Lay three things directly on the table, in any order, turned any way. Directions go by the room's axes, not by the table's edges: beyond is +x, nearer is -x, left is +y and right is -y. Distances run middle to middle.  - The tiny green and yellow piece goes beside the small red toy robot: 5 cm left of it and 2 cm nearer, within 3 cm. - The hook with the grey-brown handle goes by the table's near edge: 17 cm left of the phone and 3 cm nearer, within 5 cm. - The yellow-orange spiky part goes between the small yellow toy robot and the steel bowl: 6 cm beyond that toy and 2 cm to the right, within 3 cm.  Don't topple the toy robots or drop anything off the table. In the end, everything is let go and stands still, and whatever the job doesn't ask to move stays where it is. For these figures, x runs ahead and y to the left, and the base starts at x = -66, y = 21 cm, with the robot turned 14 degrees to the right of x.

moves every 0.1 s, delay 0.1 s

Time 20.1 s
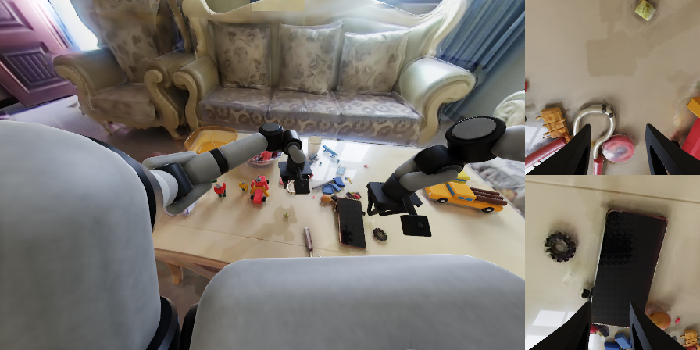C545 R582602316499600500400499504029e617506256 L530616354498600499400498490041e458557305

R499500498 L546513514
R499500498 L533512509e537486508
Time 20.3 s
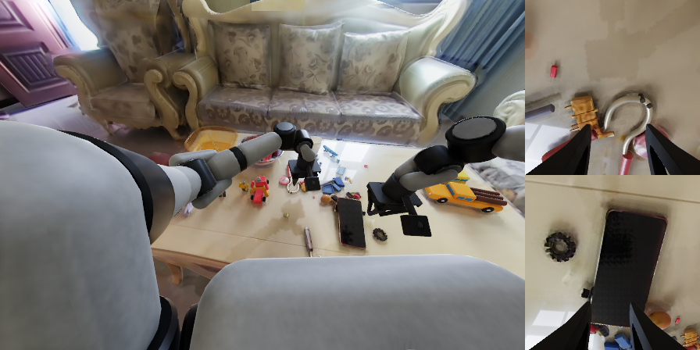C545 R582602316499600500400499504029e617506256 L539619359499600500401499490041e468557307

R499500498 L523511506e527483506
L511504504
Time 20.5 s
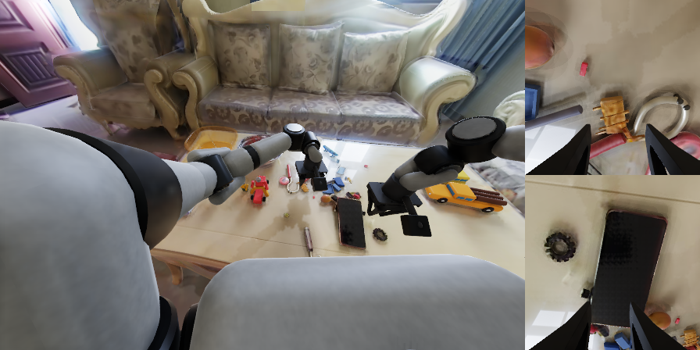C545 R582602316499600500400499504029e617506256 L545622361500600499400500490041e475555309

L505499502
L503498500
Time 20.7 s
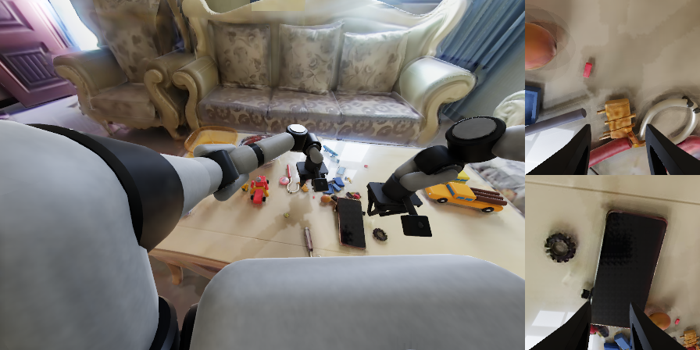C545 R582602316499600500400499504029e617506256 L546623361499600499401499490041e478554310

L502499500
L502499500
